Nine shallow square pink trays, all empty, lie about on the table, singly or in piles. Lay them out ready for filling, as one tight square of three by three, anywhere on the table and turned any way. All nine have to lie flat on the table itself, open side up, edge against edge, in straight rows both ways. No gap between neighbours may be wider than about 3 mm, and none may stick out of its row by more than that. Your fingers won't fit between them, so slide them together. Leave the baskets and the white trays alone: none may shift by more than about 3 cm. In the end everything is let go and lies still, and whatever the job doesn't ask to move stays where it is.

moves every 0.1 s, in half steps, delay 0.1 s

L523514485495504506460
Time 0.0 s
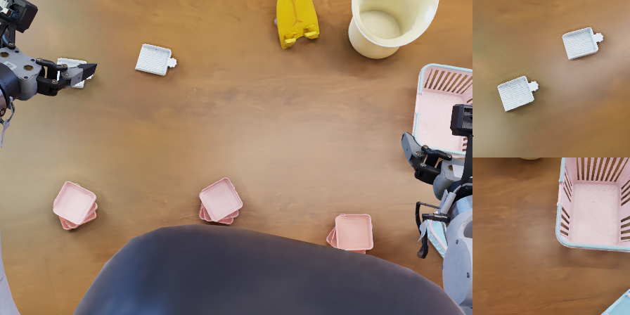C576 R576699310503557582600505492121e561696188 L436696341538558572588500453121e423692226

L546530472490508509460
L580550452482516516460
L597564439474520524460e488498487
L610568433467528530460e476496511
L607570431463532538460
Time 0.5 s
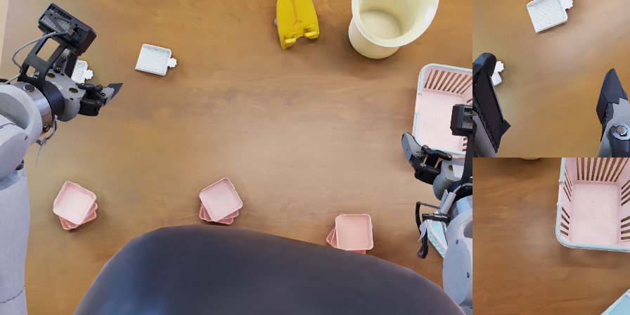C576 R576699310503557582600505492121e561696188 L453709329535577554581505441049e420689229

L607568438462534540475
L609566439461536538489e339406672
L585580434462538549500e384376702
L583584434462536549500e483380701
L580584439467532543500e549406667
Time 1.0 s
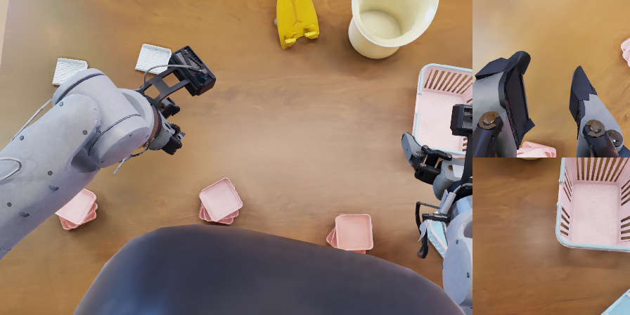C576 R576699310503557582600505492121e561696188 L480725312519597517561502420025e406677256

L575582449470528540500e590432630
L552560470483520528500
L533538486494510514500
L511520495497504505500
L505508496e508488512
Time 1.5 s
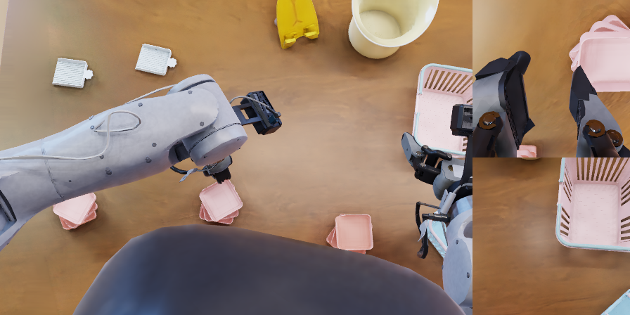C576 R576699310503557582600505492121e561696188 L491738304501600500548500412025e418667275

Le500486513
L495500506
L497500503
hold
hold
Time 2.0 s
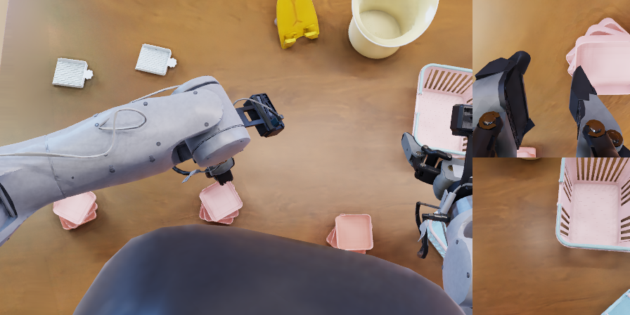C576 R576699310503557582600505492121e561696188 L491738304501600500548500412025e418666276

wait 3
L495514476501498502500
L490526453501496502500
L491536455
L495538474e493490506
L498528492e499478517
L494518502
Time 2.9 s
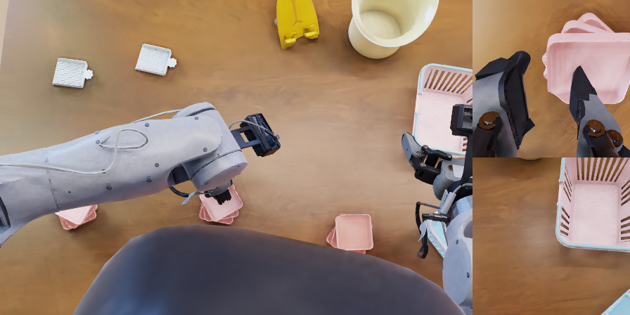C576 R576699310503557582600505492121e561696188 L490746297500600500550500413025e416666276

L499508502
L499504498
L502500499500500500475e501478518
L502500499500500500475e502474520
L497484505501500502487
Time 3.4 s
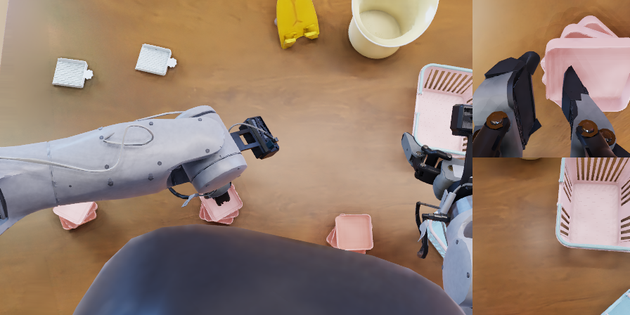C576 R576699310503557582600505492121e561696188 L490747297500600500550500413001e417663278

L499470502
L522466475499514498500
L542468452499530498500e522470527
L565488423499554498500e549472532
L572502412502570499500
